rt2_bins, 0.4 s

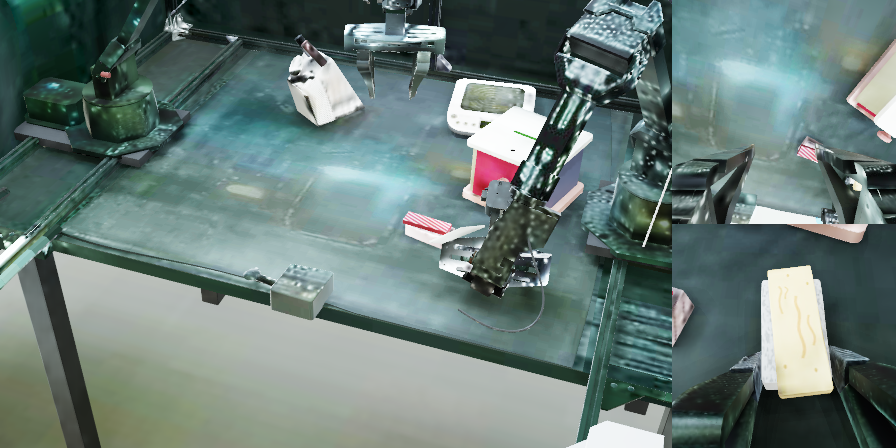R -149 -258 17, 83 8 -56, 9 -100 0, 33. L -5 -46 189, 0 0 -100, 26 -97 0, 52. Camera -1179 -389 836, 75 28 -60, 35 -94 0

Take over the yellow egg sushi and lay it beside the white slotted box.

0 128 128 128 128 126 128 255 127 128 129 127 129 128 0
